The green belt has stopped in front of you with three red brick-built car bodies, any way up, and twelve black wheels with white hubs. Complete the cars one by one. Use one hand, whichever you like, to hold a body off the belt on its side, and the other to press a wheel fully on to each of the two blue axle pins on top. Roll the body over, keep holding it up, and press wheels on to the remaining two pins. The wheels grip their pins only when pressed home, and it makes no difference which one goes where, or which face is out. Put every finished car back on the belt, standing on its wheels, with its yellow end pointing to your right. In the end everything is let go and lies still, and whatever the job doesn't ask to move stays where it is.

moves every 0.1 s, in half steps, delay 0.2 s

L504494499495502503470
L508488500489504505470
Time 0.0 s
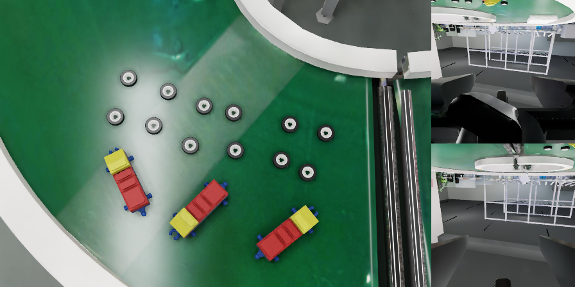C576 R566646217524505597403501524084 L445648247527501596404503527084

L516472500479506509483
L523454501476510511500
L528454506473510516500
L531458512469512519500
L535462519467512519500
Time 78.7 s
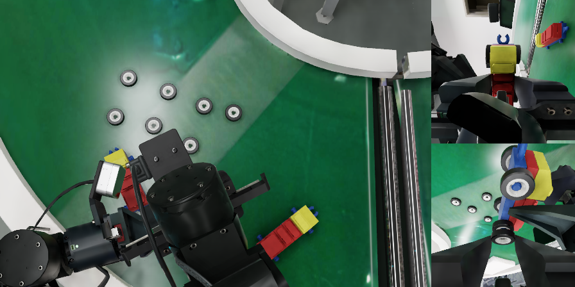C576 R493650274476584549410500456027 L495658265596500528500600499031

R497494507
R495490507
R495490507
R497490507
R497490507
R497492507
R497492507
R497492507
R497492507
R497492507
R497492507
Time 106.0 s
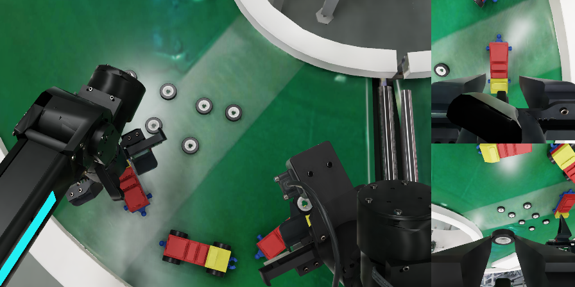C576 R529642269475582552410500457027 L467678282498600498412497454050

L494506489495498503500
L496504491495498503500
L494502491495498503500
L496504491
L494506489495498503500
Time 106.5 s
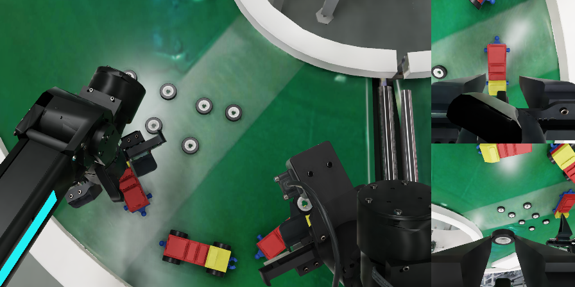C576 R529642269475582552410500457027 L467678281497600497412496454050

L494506489495498503500
L494506489495498503500
L494506489495498503500
L494506489495498503500
L496504491
L496504493
L497502497
hold
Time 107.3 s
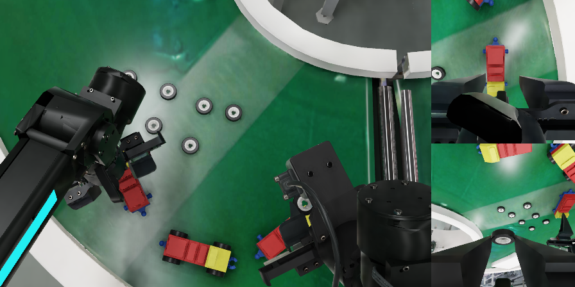C576 R529642269475582552410500457027 L467678281497600496412495453050

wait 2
L508514507502502498500
L518526515505502495500
L518524515505502495500
L514522509503502495500
L511522504
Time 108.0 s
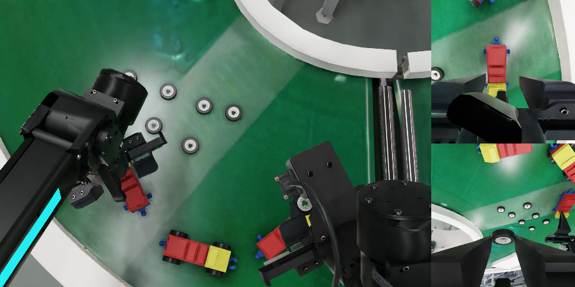C576 R529642269475582552410500457027 L467681281497600496412496453050

L509524502501502496500
L509520502
L509516502
L507516503
L506518501
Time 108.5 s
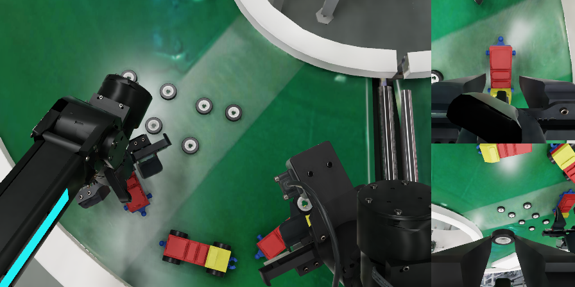C576 R529642269475582552410500457027 L468686282498600498412497454050

L506516499
L506510499
L506506501
L506504501500502498466
L506502501500502498466
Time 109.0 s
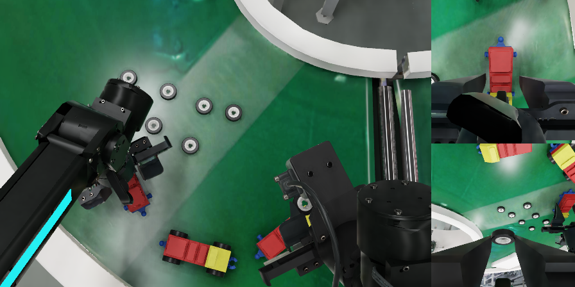C576 R529642269475582552410500457027 L468689282498600498412498454050

L506500501500502498479
L506500501499502496486
L506500501499502496486
L506500501502502498486
L506500501
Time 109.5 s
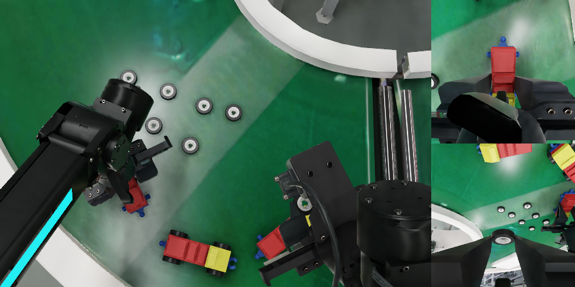C576 R529642269475582552410500457027 L468689282498600498411498454031

L506500501
L506500501
L506500499
L506500501
L506500501
L506500501
L506500499
L506500501
L506500501
L506500501
L506500499
L506500499
L506482501
L504464501
L508452507507496486490
L512450508515490476490
L515460513522486469490
L514472517526484468490
L514478517527486465490
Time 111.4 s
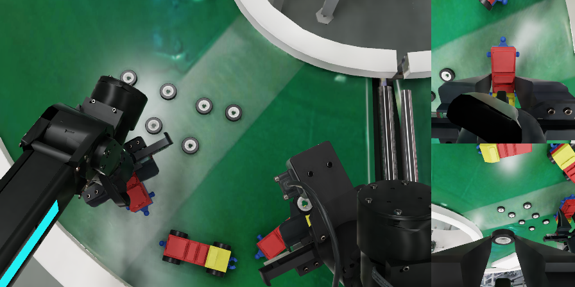C576 R529642269475582552410500457027 L471682282508600503413508452031

L516476517529486463490
L518474515530488461490
L517472513530490461490
L519472512531492463490
L521470512533494462490
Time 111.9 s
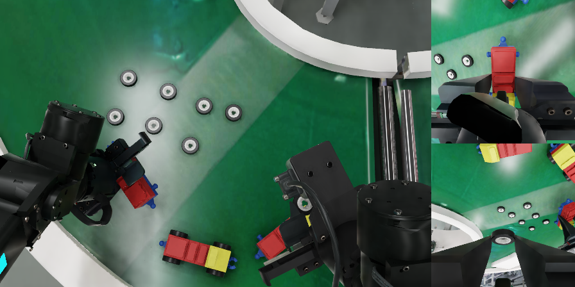C576 R529642269475582552410500457027 L472679283531592524425539447031

L527470511532496460490
L529468512532496460490
L533464511534498460490
L537462508534500460490
L542458503534504460490
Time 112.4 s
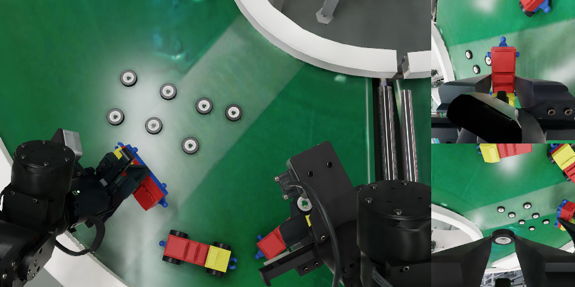C576 R529642269475582552410500457027 L476676283552573544442568455031

L545456498534506460490
L547452492532508460490
L548450485532510458490
L545448474530512459490
L544446466530514459490
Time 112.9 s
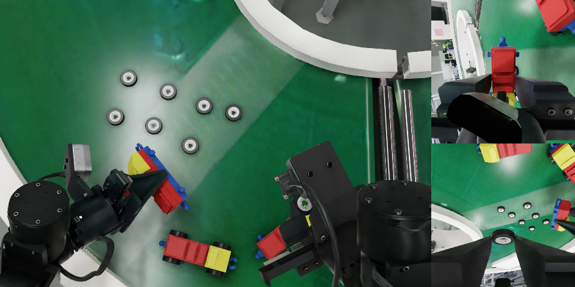C576 R529642269475582552410500457027 L485672281570545555464589472031

L537444461527516463490
L526448461524514470490
L519454467519512475490
L512468479513508485490
L508472482512506487490
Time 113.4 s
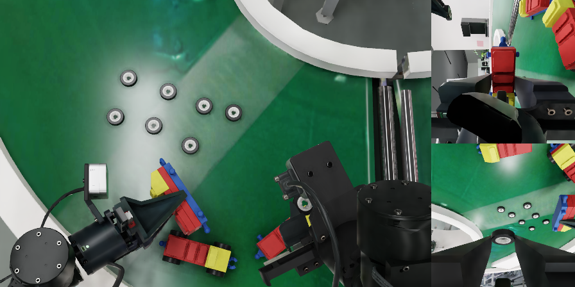C576 R529642269475582552410500457027 L493664273583517553487599489031

L506476480510506490490
L506476478510508490490
L506476480510506490490
L506480482508506492490
L505480485508506492490
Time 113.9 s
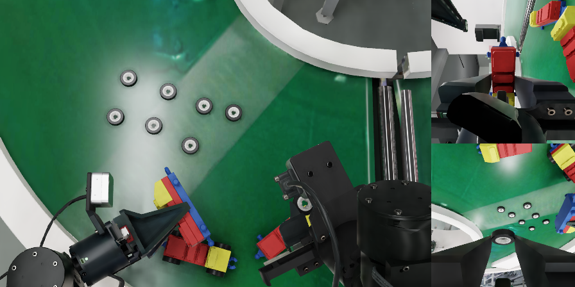C576 R529642269475582552410500457027 L494661269586508551494600495031

L502480483508506492490
L502482483507506492490
L504484489507504494490
L503488493505502497490
L501490496
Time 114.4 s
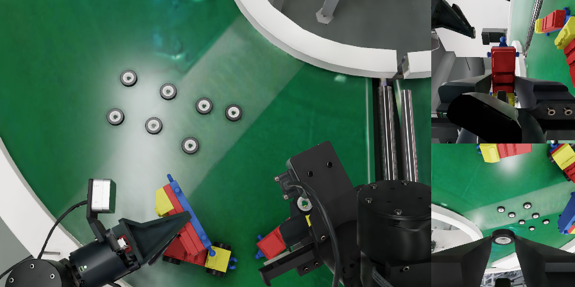C576 R529642269475582552410500457027 L495659266587502548499600497031

L499490496
L499488496
L499490496
L499490496
L499488496
L500488498
L500488498
L500488498
L500488498
L500490498
L500490498
L500494498
L500496498
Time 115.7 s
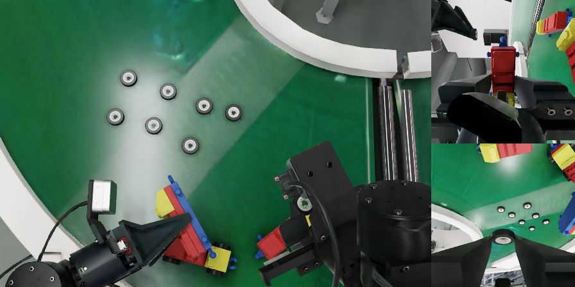C576 R529642269475582552410500457027 L495658266588501548499600499031

L500496498
hold
hold
hold
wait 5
R482500504500494500490
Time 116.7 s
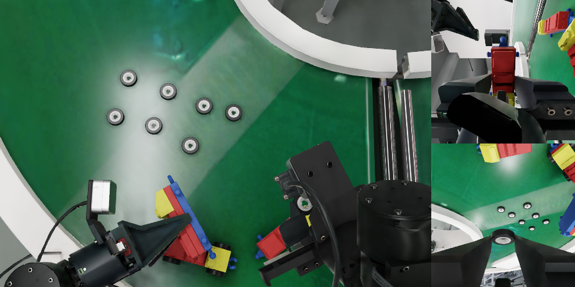C576 R529642269475582552410500457027 L495658265588500548500600499031

R465502510500490500490
R441508513498486498490
R429512511496484499490
R434512508495484497490
R436512508497486497490
R432516507497486497490
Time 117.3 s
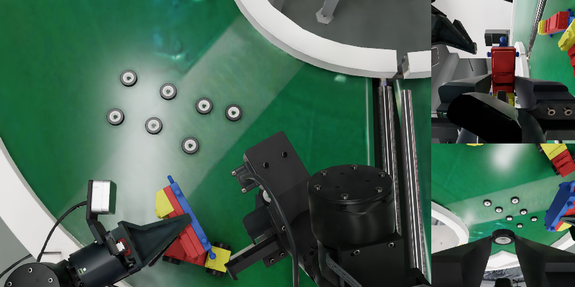C576 R517642272471582550414500449027 L495658265588500548500600500031

R425516504497484497490
R435518502497486497490
R447518501497488497490
R459518501497492497490
R471516500497494497490
